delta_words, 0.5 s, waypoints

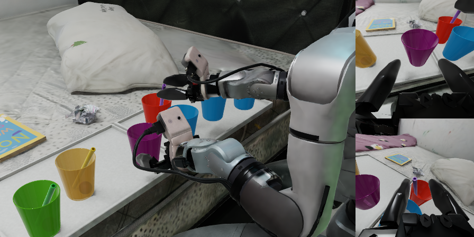R -29 370 832, -94 17 30, 26 -23 94, 36. L -41 444 675, -55 41 72, 79 0 61, 78. Camera 513, 0 48 88, 100 0 0

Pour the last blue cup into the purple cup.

R right 67 down 8 near 28 tipnear 7 ccw 2 tipright 4 open 34 L open 1
